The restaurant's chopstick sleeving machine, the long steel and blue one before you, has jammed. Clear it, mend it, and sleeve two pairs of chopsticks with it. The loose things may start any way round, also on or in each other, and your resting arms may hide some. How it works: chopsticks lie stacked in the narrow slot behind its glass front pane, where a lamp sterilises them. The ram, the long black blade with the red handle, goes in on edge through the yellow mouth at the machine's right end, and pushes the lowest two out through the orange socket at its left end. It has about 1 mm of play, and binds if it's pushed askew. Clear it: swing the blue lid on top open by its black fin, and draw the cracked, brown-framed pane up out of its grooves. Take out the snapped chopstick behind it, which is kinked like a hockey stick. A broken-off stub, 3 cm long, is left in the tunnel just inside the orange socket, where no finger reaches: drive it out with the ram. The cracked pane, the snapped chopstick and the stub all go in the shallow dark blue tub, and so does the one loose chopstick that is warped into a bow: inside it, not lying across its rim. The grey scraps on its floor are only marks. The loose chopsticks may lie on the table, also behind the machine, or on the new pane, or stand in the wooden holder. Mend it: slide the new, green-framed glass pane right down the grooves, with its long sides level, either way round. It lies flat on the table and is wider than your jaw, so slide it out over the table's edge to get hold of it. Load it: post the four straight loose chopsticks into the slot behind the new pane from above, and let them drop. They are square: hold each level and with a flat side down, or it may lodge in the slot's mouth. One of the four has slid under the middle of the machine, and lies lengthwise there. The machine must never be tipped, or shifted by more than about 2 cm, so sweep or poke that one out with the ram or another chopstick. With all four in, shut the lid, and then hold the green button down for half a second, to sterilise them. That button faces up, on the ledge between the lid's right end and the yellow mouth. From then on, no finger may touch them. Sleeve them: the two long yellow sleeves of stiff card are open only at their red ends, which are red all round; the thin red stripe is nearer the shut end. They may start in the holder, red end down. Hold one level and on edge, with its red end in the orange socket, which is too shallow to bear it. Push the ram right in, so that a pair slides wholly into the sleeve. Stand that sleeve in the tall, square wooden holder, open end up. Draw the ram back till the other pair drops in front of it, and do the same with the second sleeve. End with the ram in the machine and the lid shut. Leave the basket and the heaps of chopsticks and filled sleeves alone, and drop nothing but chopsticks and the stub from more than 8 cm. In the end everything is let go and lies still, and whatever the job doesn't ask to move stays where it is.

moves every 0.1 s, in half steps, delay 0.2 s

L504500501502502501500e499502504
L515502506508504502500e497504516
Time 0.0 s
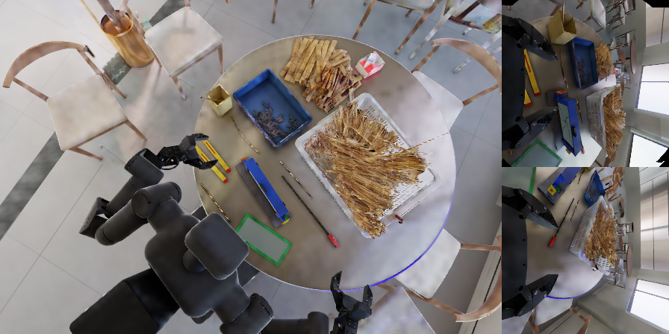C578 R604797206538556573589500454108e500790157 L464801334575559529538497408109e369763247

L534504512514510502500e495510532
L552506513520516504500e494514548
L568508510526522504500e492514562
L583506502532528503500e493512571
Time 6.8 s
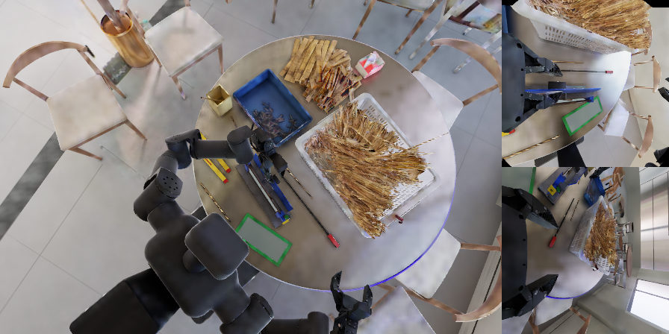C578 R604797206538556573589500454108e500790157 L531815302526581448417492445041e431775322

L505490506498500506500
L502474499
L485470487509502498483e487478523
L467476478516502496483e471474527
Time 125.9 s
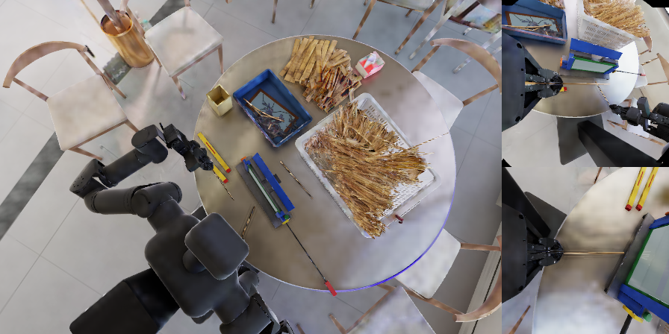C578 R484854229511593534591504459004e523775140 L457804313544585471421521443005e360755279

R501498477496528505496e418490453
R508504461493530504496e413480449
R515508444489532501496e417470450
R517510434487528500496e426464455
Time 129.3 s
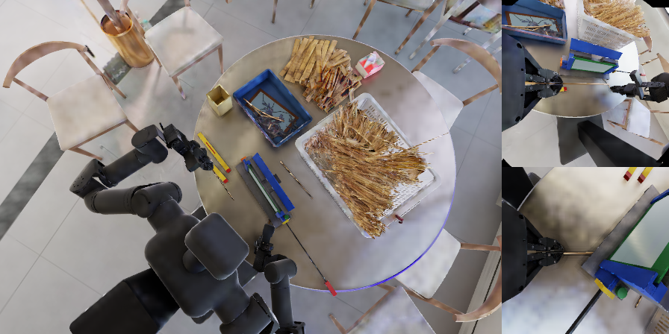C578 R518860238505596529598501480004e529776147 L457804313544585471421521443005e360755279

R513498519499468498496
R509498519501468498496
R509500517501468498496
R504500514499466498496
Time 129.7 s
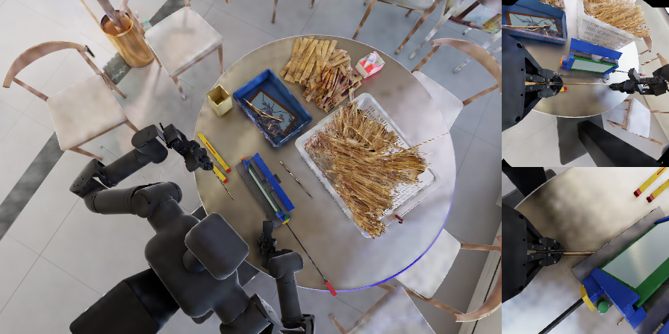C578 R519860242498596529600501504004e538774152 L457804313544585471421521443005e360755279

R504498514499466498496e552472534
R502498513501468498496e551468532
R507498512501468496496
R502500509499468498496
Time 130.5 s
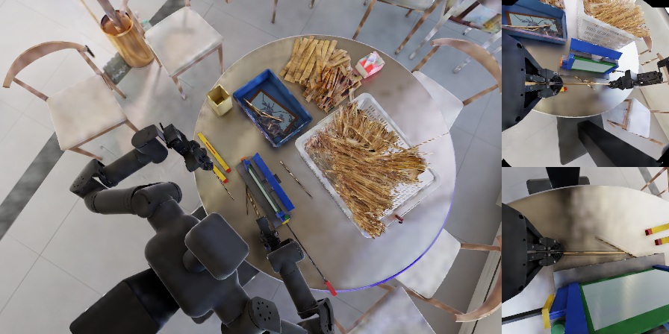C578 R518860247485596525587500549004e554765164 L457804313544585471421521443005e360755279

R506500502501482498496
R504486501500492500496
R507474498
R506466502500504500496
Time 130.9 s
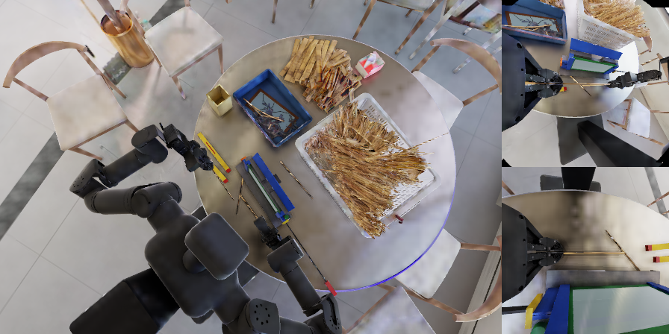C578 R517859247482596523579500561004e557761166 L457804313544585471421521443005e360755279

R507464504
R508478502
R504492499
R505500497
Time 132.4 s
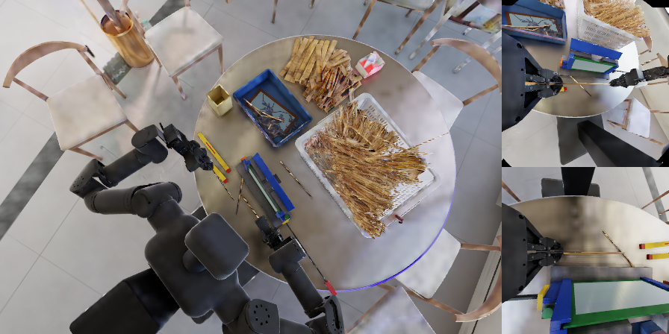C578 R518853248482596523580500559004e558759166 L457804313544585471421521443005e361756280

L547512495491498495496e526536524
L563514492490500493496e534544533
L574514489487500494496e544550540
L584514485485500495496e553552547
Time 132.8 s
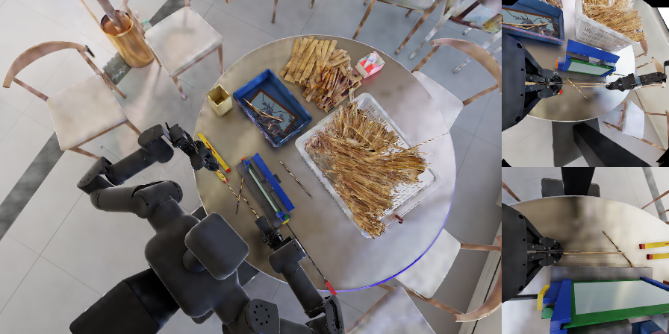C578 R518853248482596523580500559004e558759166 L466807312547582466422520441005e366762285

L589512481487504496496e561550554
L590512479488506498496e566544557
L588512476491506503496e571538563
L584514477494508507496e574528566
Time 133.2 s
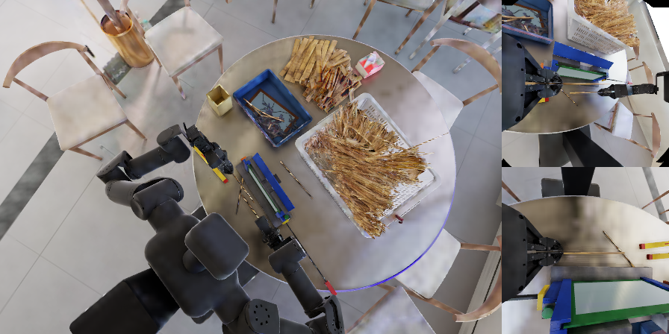C578 R518853248482596523580500559005e558759166 L483810308548577458422515440005e377771295

L578512477496508507496e574520566
L568514483499508510496e573512563
L558516488502508513496e572502561
L547516495506506514496e566496557
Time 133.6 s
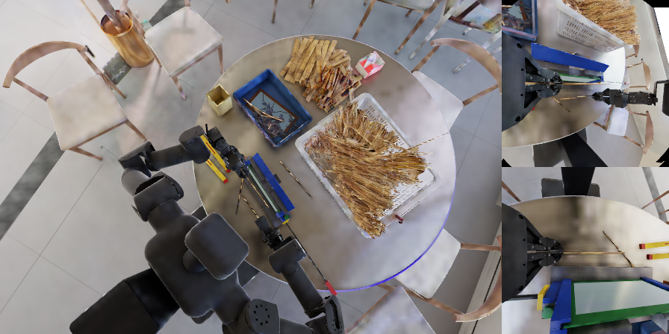C578 R518853248482596523580500559004e558759166 L499813304541578453418508443005e391776307

L537516501508504515496e557490553
L527516506510502515496e551486546
L519514512511502514496e542484540
L513512512510502509496e533484531
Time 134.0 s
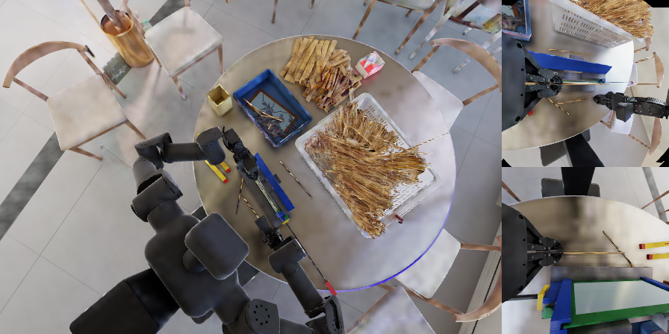C578 R518853248482596523580500559004e558759166 L506817304531585456417502445005e403775317

L509510511506500508496e523488521
L506506508505498506496e515492513
L503502505e507496506
hold
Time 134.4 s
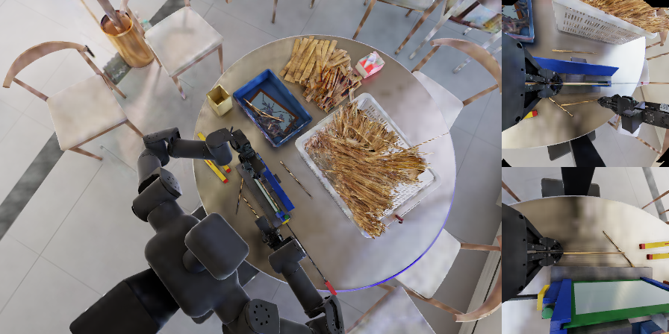C578 R518853248482596523580500559004e558759166 L508819306525588460417499445005e408772322

hold
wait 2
L503504497
L506510493
L510514488
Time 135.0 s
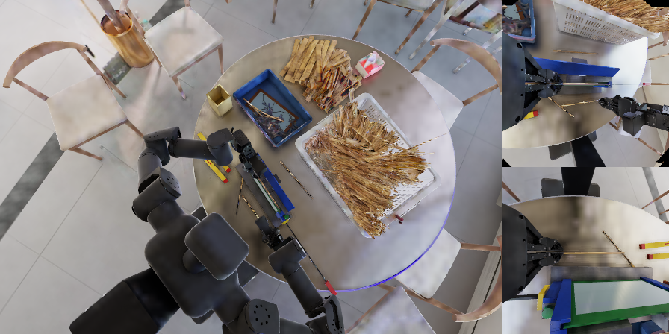C578 R518853248482596523580500559004e558759166 L508820306525589461417500445005e409772323

L510516488498502499496
L504510493
L501504496e500494506
L501502496500500500520e500494506
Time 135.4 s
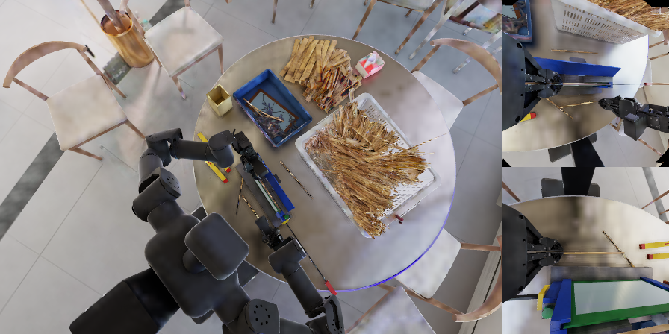C578 R518853248482596523580500559004e558759166 L510822305525588461416500445005e410773322

L500500500500500500520
L500500500500500500516
L500500500500500500506
hold
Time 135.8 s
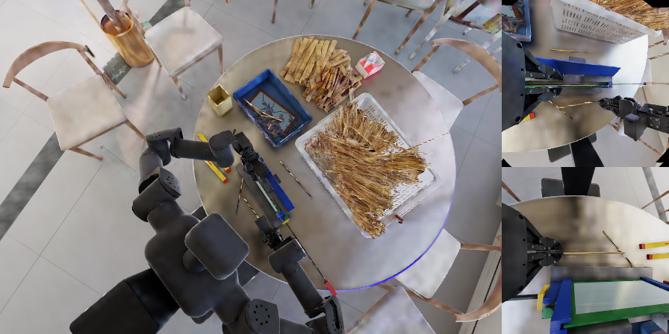C578 R518853248482596523580500559004e558759166 L510822304526588461416500445022e410772323

hold
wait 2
L500488500
L500474500
L502466501
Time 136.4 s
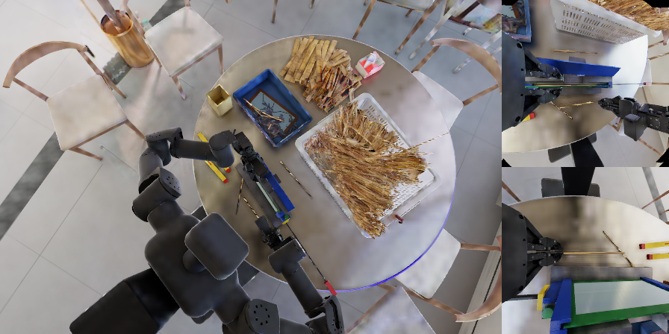C578 R518853248482596523580500559004e558759166 L510822304525588460416499445023e410772323

L503464503
L501478502
L503490503e501488511
Le500490508
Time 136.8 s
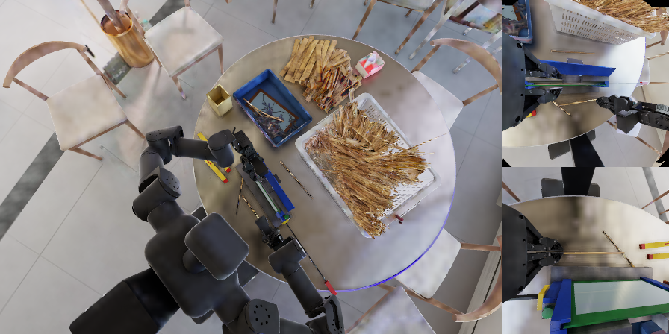C578 R518853248482596523580500559004e558759166 L510816304525588460416500445023e411771324

L501498504
hold
hold
L508464529504504495500e501478519
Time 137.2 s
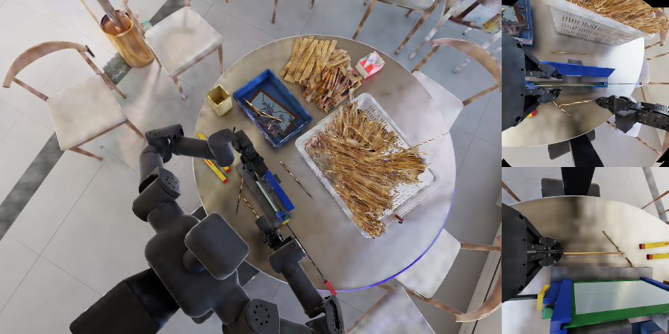C578 R518853248482596523580500559004e558759166 L510816304525588460416499445023e411768327

L518394578508512486500e500440548
L522370594512514481500e499430554
L515422561510504486500e498460529
L504480516
hold
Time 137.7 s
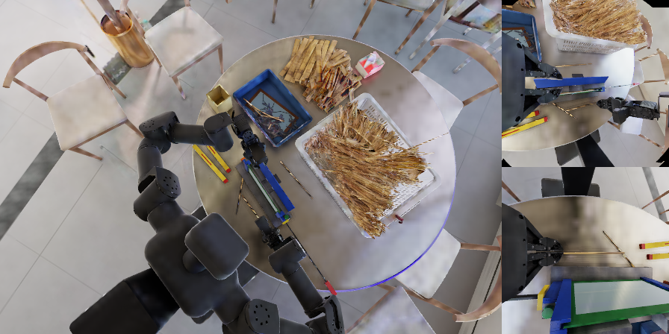C578 R518853248482596523580500559004e558759166 L513797317531588463413510452023e411761333

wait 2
L507506504e506504500
L527520514498494499500e518516495
L555540527497488495500e537530488
L575564535497484495500e552542480
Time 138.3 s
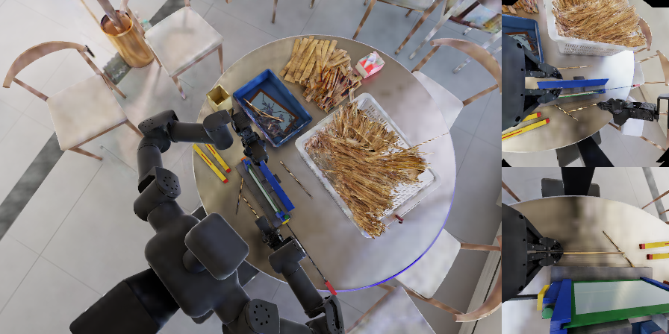C578 R518853248482596523580500559004e558759166 L515799318532588464414510450023e413762332

L584586533497482497500e567548472
L589604524498484499500e575550464
L586616511499486504500e583546460
L581622495500490506500e586540455
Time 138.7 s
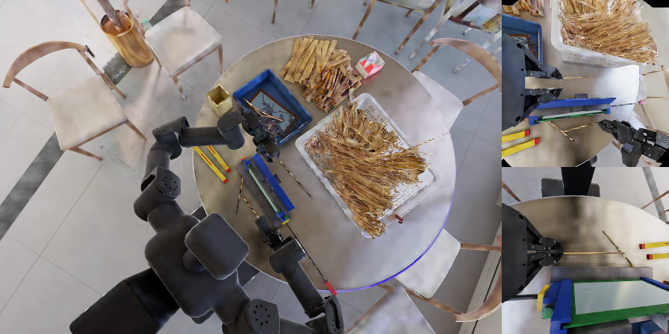C578 R518853248482596523580500559004e558759166 L531816326539586468421513440023e424770327

L570618481504494507500e583534452
L559608472506496508500e574526453
L546590466506500508500e564518459
L532566470504502507500e551510467
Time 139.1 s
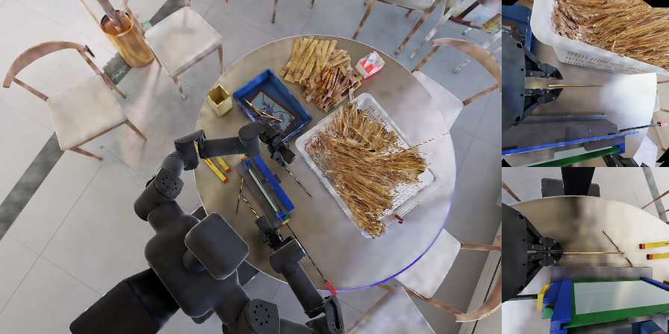C578 R518853248482596523580500559004e558759166 L546840324536589473425511435023e439777318

L520538481e531504480
L511514493e515500492
L504502499
L504498499
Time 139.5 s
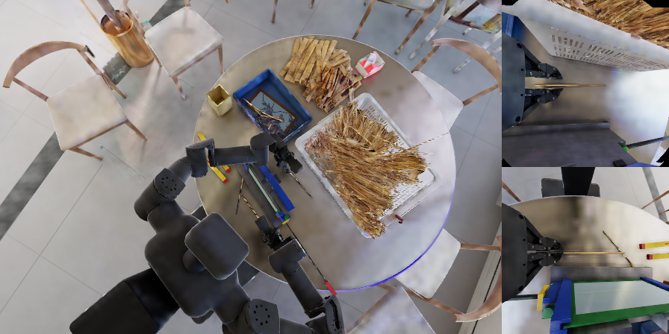C578 R518853248482596523580500559004e558759166 L550850320533591474424509436023e447779313

L504498499
hold
hold
hold
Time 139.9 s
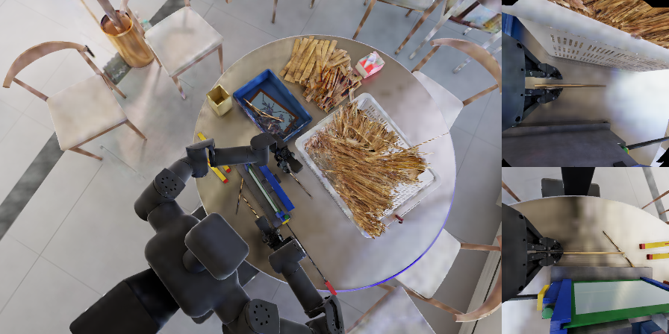C578 R518853248482596523580500559004e558759166 L550849320533591474424510436023e447779313

L501510496
L502522494
L502538492502502501500
L501548490
L498540491
L497526495
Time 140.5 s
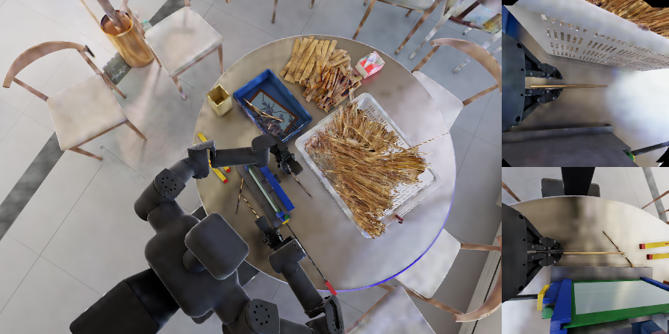C578 R518853248482596523580500559004e558759166 L552856319534591475423511437023e449780312

L497520497
L499518498
L499510498498500501477e504494507
L499504498498500501477e502492509
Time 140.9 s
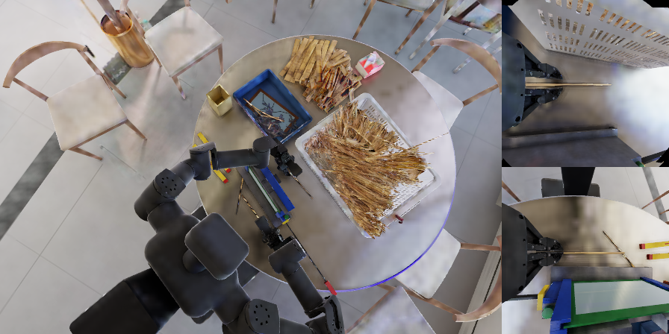C578 R518853248482596523580500559004e558759166 L551860319533591475423511437023e450780311

L496502505501500502486
L496502505
L494502505
L495502503
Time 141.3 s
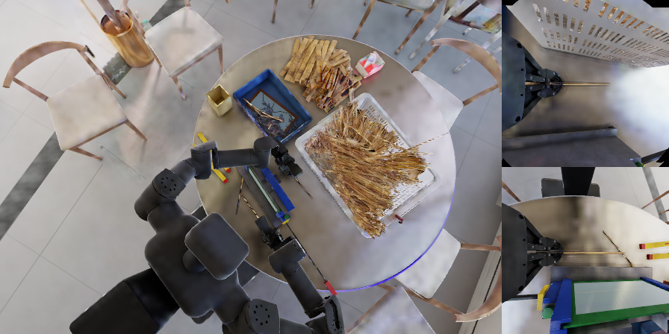C578 R518853248482596523580500559004e558759166 L552860318533591474423510437005e451779311

L495484503
L498466501
L502458501
L502458499
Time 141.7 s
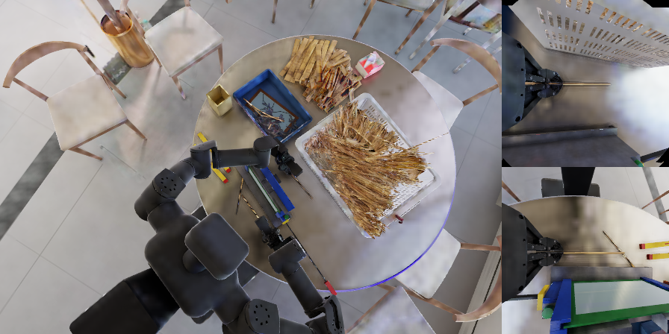C578 R518853248482596523580500559004e558759166 L551857318532591474423509437005e450779312

L502474501
L502488501
hold
hold
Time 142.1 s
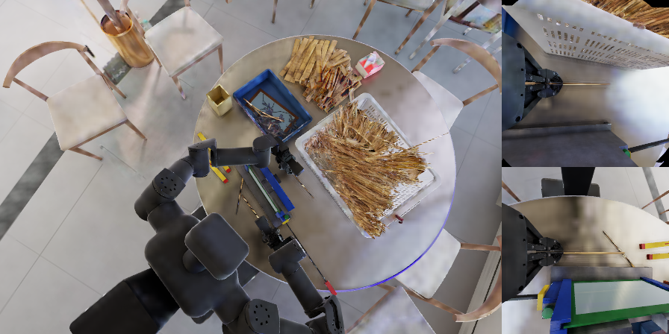C578 R518853248482596523580500559004e558759166 L551852318532591474423510437005e449779313

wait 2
L497492503499498498497e493500504
L490474514497498497497e478496517
L476448526495500494497e461488532
L463420533494502492497e443480546
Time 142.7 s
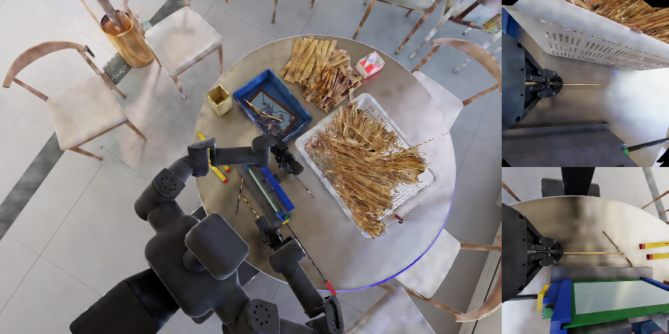C578 R518853248482596523580500559004e558759166 L550850319533590474423510436005e445777316

L449400533492502491497e428470554
L437388521492506491497e419460555
L425380507493512494497e415452554
L413382491495516496497e415446548
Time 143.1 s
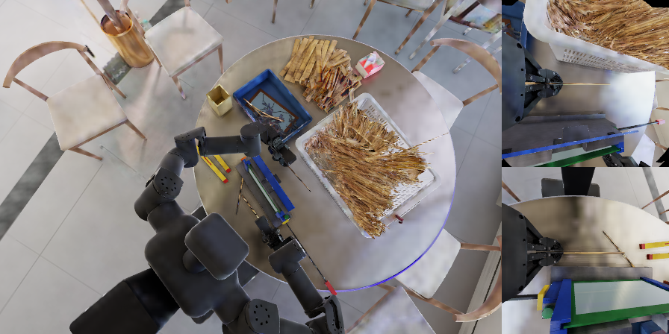C578 R518853248482596523580500559004e558759166 L540830325538587467423510437005e433772325

L409394477498518499497e417442540
L410410465499518502497e426442532
L418428461499518504497e439448524
L433450465500514506497e454458515
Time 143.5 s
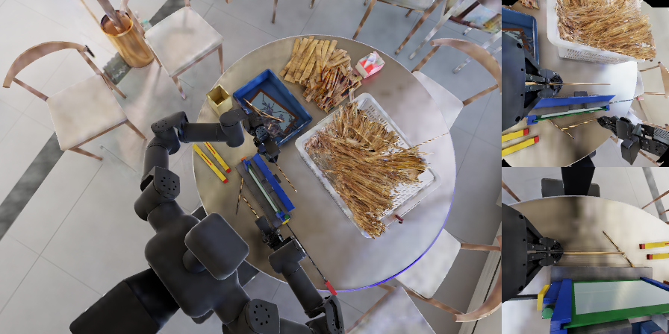C578 R518853248482596523580500559004e558759166 L522808321534585460416509447005e417761333

L459474477501508504497e474474509
L484488489e489490503
L497496497
hold
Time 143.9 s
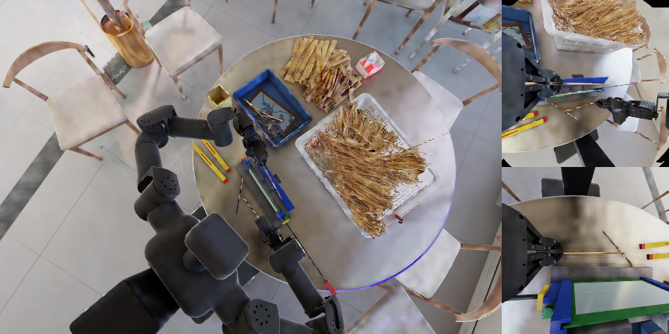C578 R518853248482596523580500559004e558759166 L513801316529586458412506453005e410755336

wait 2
L496528484503496503497e499504498
L490580455511488505497e494512492
L474614427517484505497e489518486
L464592431515490506497e489516488
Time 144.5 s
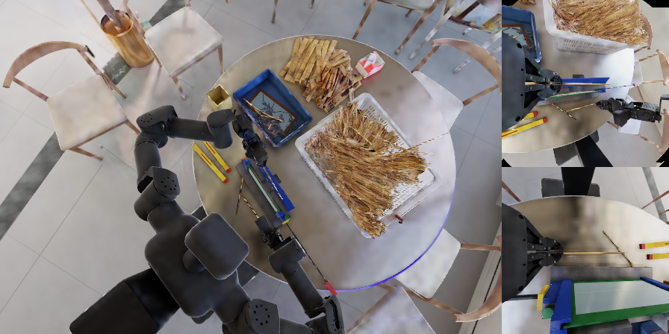C578 R518853248482596523580500559004e558759166 L513807314530588464415508448005e409755336

L477540460505498504497e495508494
L495508488
hold
hold
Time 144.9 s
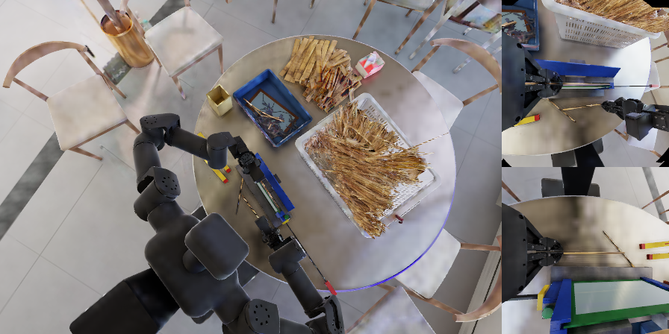C578 R518853248482596523580500559004e558759166 L509819305530591471417510445005e408757334

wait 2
L501502496499500502497
L503506497496500505497
L506506495496500505497
L507506496496500505497
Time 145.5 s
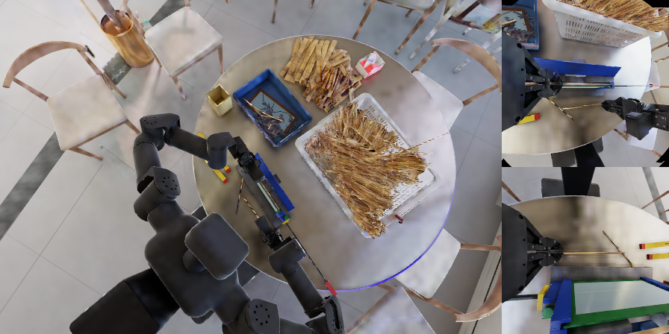C578 R518853248482596523580500559004e558759166 L508819305528591470417507445005e409758334

L506506493496500507497
L507508496496500507497
L507506496
L506506495497498503497
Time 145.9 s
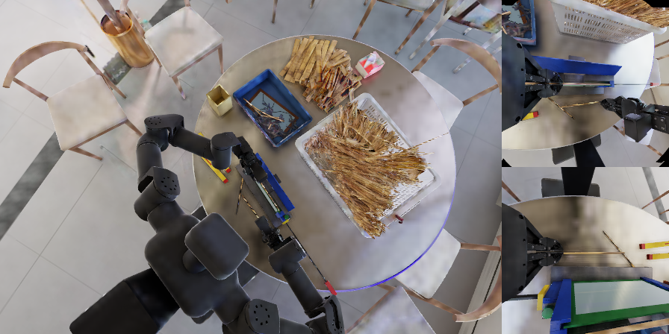C578 R518853248482596523580500559004e558759166 L509821303524591467417502445005e412759334

L505502497
hold
L502498501500500500521
L502500501500500500521
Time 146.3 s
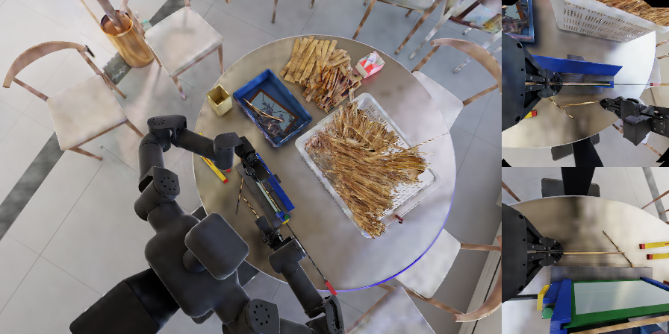C578 R518853248482596523580500559004e558759166 L510822303523591466417500444005e414760334

L502500501500500500516
L500500500500500500506
hold
hold
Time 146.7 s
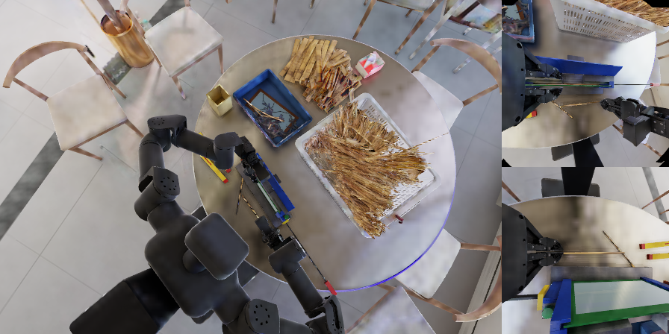C578 R518853248482596523580500559004e558759166 L510822303523591466417500444023e414760334

hold
hold
L500486500
L500474500
L503466503
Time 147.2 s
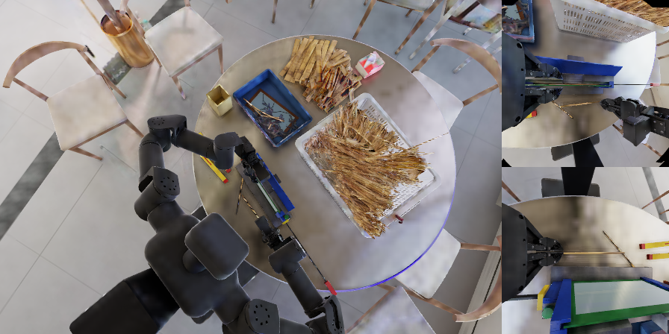C578 R518853248482596523580500559004e558759166 L510821303522591466417499444024e414760334

L501466502
L501478502
L501492502
hold
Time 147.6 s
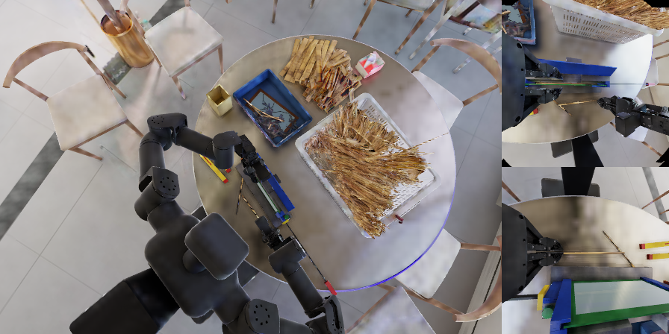C578 R518853248482596523580500559004e558759166 L510815302523591466417500444024e415758335

hold
L488502507499500502500e492498500
L457510518500498508500e466496494
L418522530498498514500e436492489
L389526536499498518500e417482484
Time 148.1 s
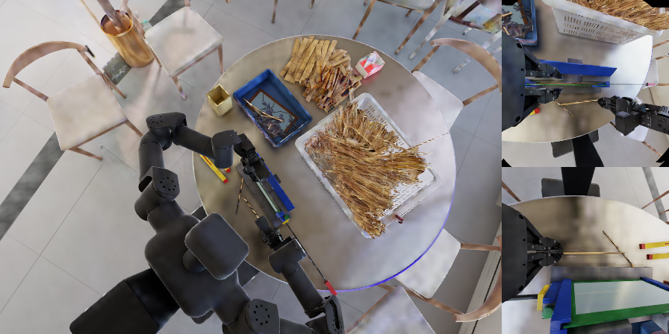C578 R518853248482596523580500559004e558759166 L506816305521592466417498444024e411757335

L380524539502500521500e419474484
L395516529503502520500e435472487
L430510517502502515500e461478492
L469506505500502506500e484490497
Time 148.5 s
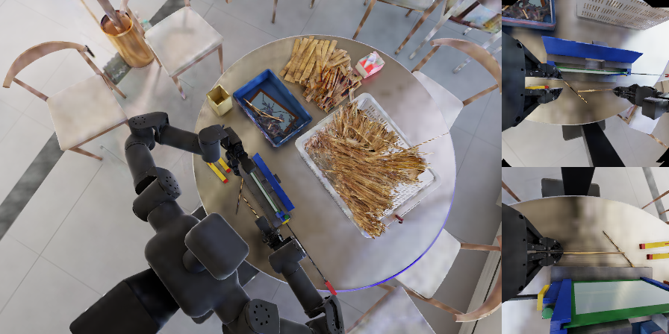C578 R518853248482596523580500559004e558759166 L484819312508594467418487444024e398754333

L492502500
hold
hold
hold
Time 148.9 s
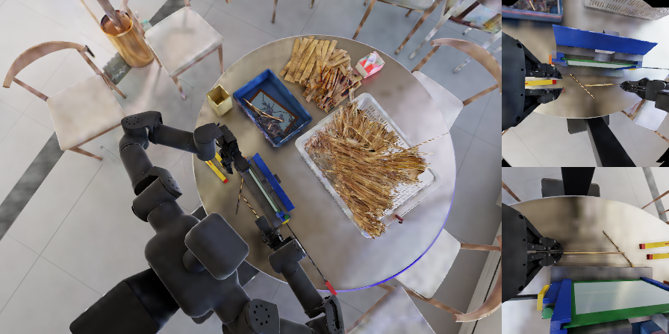C578 R518853248482596523580500559004e558759166 L481820313505594467418485444024e394751332

hold
L498512508502498501500e497502497
L489536530508496500500e486506490
L472566558516492501500e472508481
L451590575524490503500e462506474
L425602584527490508500e457502470
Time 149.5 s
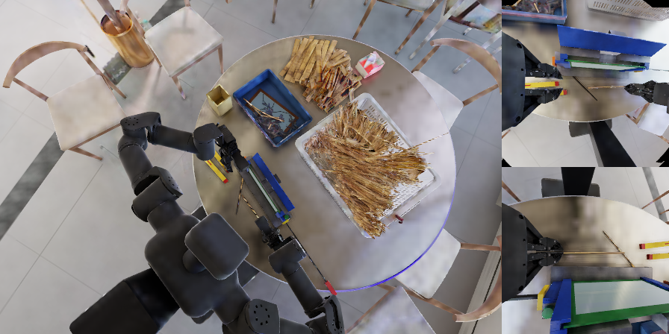C578 R518853248482596523580500559004e558759166 L479826319507596474420490441024e392752330

L407600581526494510500e455498470
L402590571526498512500e459494471
L409570552519500512500e467494478
L439542530510500509500e479494485
